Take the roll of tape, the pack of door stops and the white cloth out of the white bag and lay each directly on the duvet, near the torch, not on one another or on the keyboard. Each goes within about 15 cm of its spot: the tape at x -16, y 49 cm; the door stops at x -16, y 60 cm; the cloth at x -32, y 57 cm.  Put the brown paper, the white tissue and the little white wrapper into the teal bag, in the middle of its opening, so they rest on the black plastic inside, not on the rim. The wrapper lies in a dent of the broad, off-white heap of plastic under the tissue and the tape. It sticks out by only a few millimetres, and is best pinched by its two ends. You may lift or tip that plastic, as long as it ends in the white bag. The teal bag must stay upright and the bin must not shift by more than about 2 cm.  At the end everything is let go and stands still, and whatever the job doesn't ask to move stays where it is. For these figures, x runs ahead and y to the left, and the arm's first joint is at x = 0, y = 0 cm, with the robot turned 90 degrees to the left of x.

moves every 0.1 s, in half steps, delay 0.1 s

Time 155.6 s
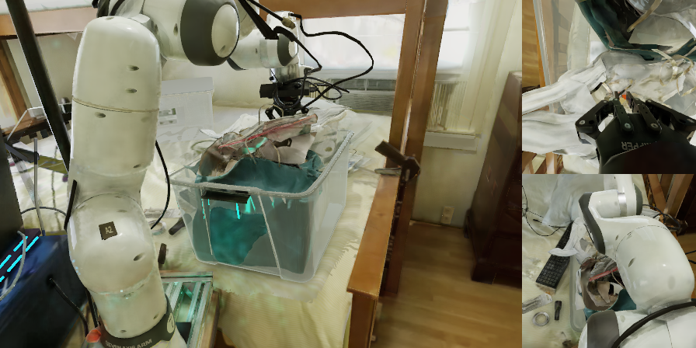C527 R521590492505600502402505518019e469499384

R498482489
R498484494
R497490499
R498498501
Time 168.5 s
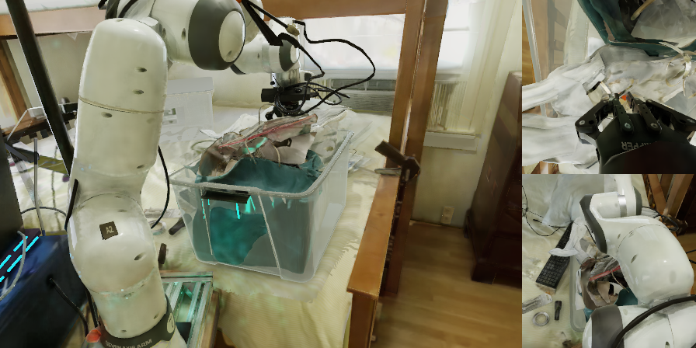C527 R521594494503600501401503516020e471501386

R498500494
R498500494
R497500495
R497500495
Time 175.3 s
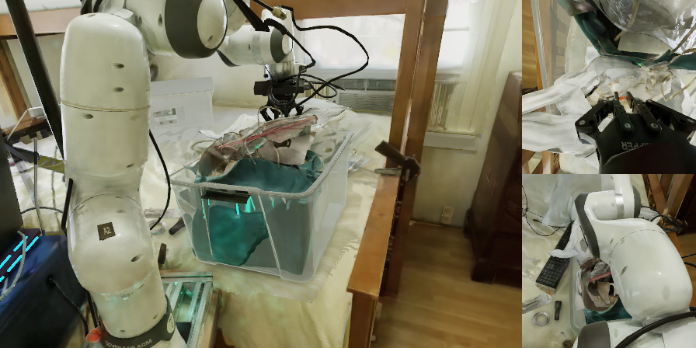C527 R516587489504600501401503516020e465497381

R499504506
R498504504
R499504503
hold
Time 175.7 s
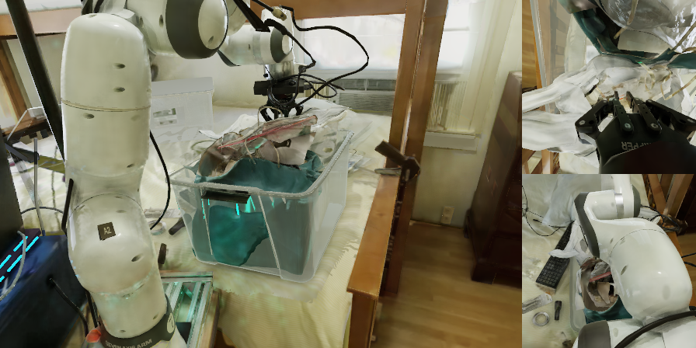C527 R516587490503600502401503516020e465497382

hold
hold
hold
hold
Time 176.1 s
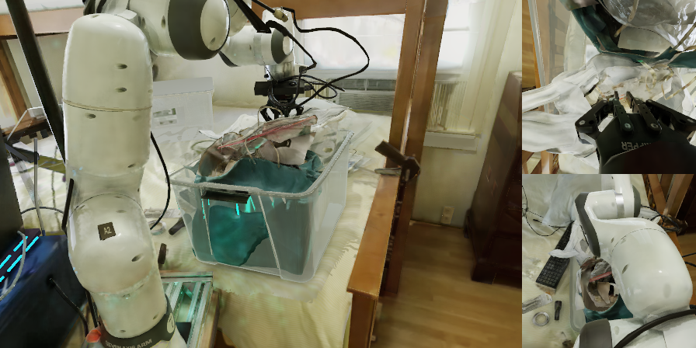C527 R516588490503600502401503516020e466497382

hold
R496488498500492500540
R493476497499482498540
R490478495497468499539
R486482490497456499530
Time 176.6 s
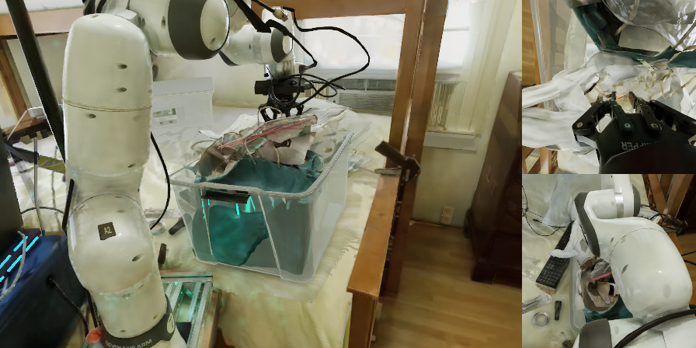C527 R516587491503600502401503513036e466497382

R482488488497448499522
R481492486497446499513
R479494485497444499500
R479494483497444499500
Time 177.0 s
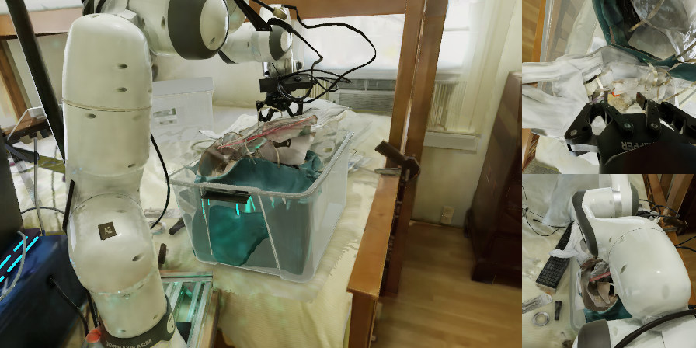C527 R515586492503600502401503490062e465497382

R479496478497444499500
R479496475497444499500
R484498475497460499500
R488498474497476499500
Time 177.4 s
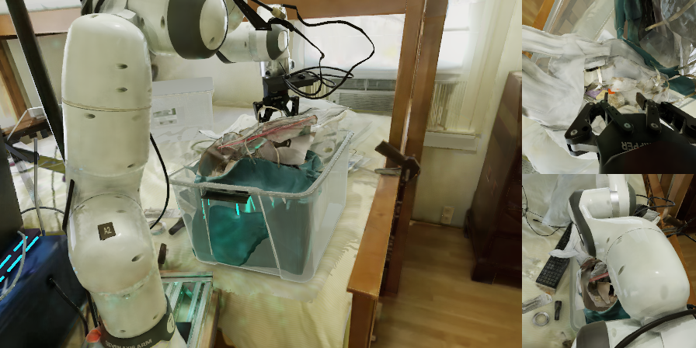C527 R512586492503600503407503465062e465497382

R492498477497486499500
R492498477497492499500
R495496477499494498500
R495496477
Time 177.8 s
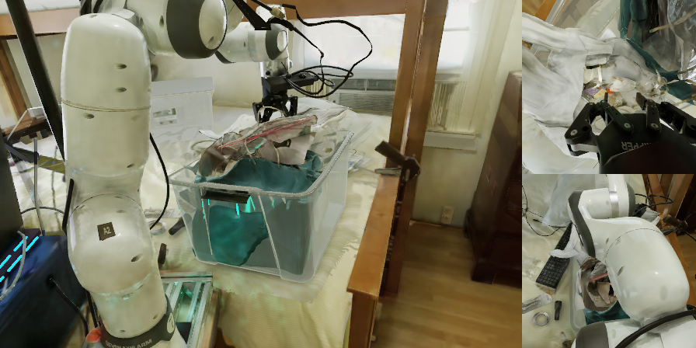C527 R512586492502600502409503459062e465497382

R494496480
R496496486
R498498494
hold
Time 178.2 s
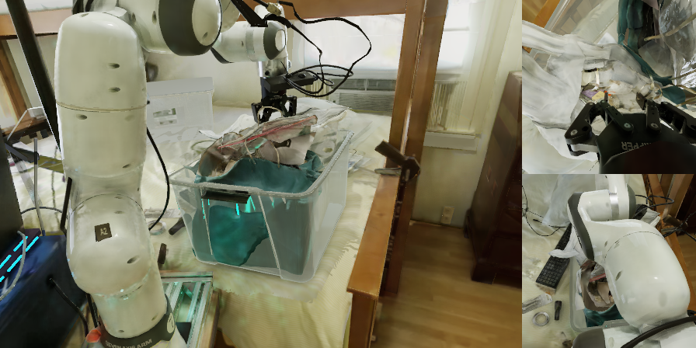C527 R511585489503600501410503457062e463496380

R501502504
R502502506
R503502508
R503502508
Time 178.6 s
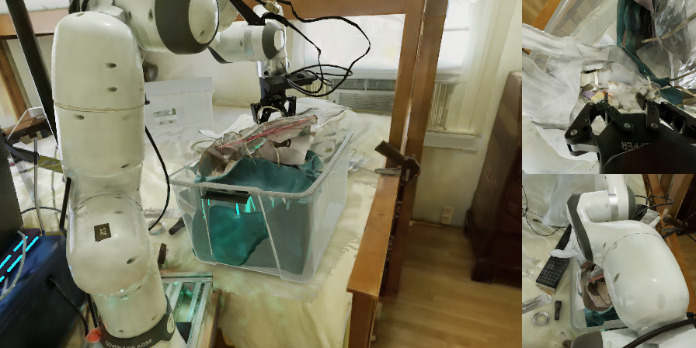C527 R511585488503600501410503457062e462495379

R502502506
R501502504
R501502504
hold
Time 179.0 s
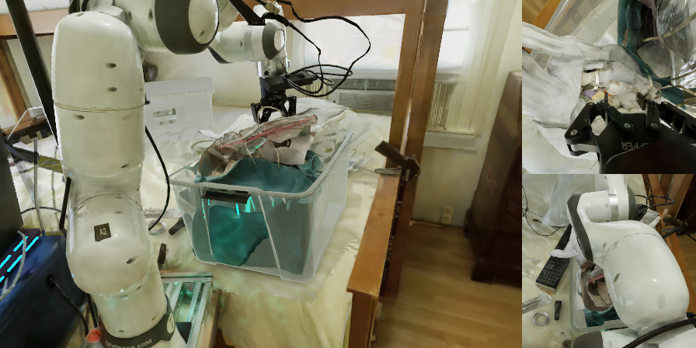C527 R511585489503600502410504457062e462495380

hold
R501512502499512503500
R501522502499526503500
R504530502499534503500
R504532502500534500500
R504528502499530498500
R503524501499520498500
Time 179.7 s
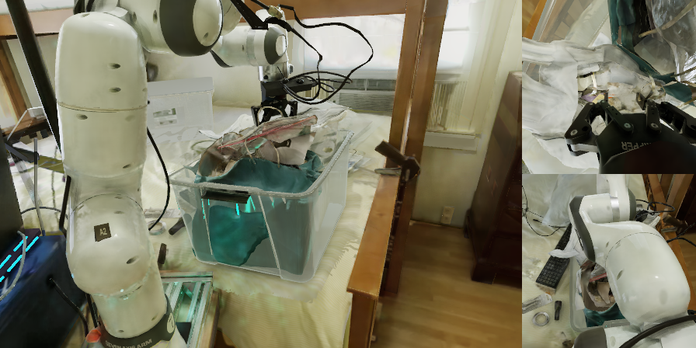C527 R511588489502600502405502469062e464496380

R503522501498514497500
R506522501498508497500
R506522501498506497500
R506518501498506497500
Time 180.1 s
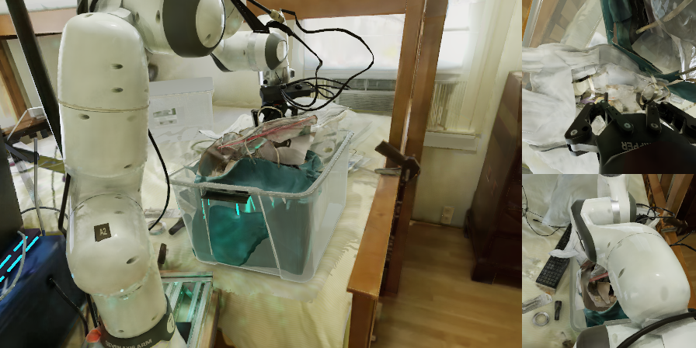C527 R511591489501600502404501474062e464496380

R506512501498506494500
R506508501498504494500
R506504501498504494500
R506502501497504495500
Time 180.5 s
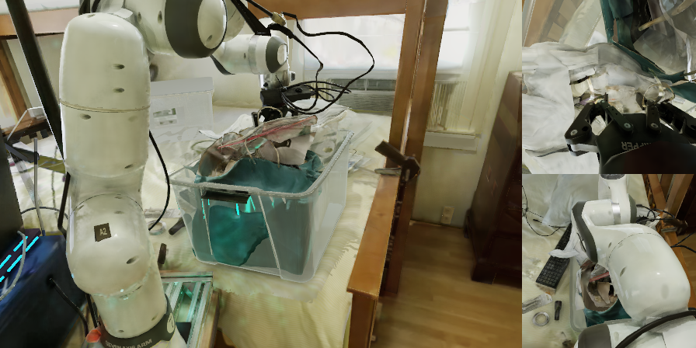C527 R511593489501600503403501474062e465497381

R504502499497504495500
R504502499497504495500
hold
hold
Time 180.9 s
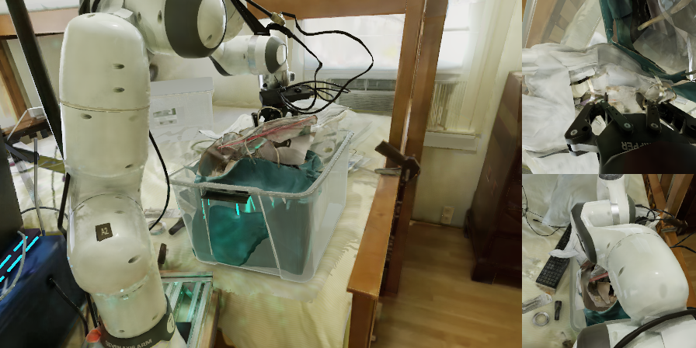C527 R511593489502600502403503476062e465497381

hold
hold
hold
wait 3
R501498502500500500477
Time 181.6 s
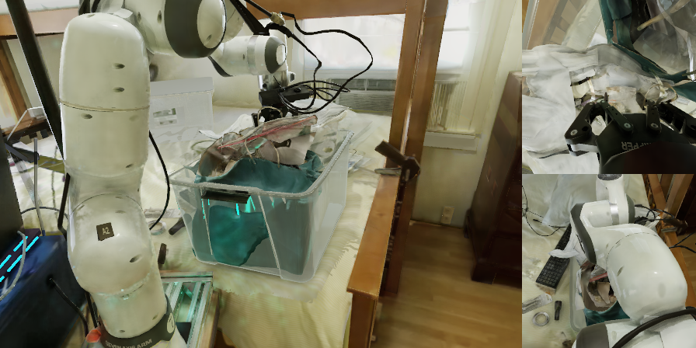C527 R511594489503600501403504476062e465497381

R500498500500500500477
R500498500500500500481
R500500500498500501490
R499502498498500501495
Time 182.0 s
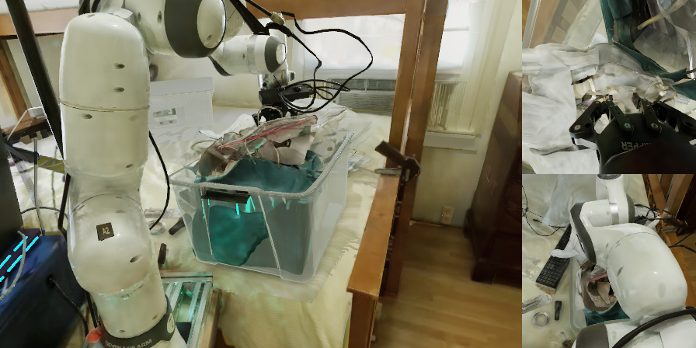C527 R511593489504600502403504476043e465497381

hold
hold
hold
hold
hold
